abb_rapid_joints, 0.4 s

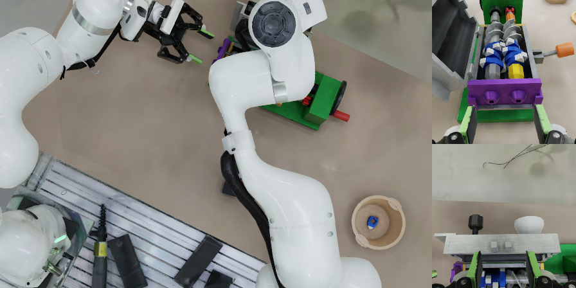R joints 49 49 -24 -42 6 109 32, 697 64 234, 41 2 -91, 6 -100 0, 49. L joints 6 21 -6 -113 -71 111 130, 599 201 96, 3 -90 -42, -100 -4 1, 64. Camera 275 16 1325, 10 5 -99, 44 -90 0
T_ROB_R: MoveAbsJ [48.7,48.8,-24.1,-42.0,5.8,108.6,31.8], vmax, fine, tool0;
T_ROB_R: g_MoveTo 48.6;
T_ROB_L: MoveAbsJ [6.3,21.3,-6.0,-113.0,-70.7,110.5,130.2], vmax, fine, tool0;
T_ROB_L: g_MoveTo 63.6;

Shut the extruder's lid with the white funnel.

T_ROB_R: MoveAbsJ [48.5,50.5,-24.3,-41.4,6.1,110.1,32.6], vmax, fine, tool0;
T_ROB_R: g_MoveTo 48.4;
T_ROB_L: g_MoveTo 64.2;
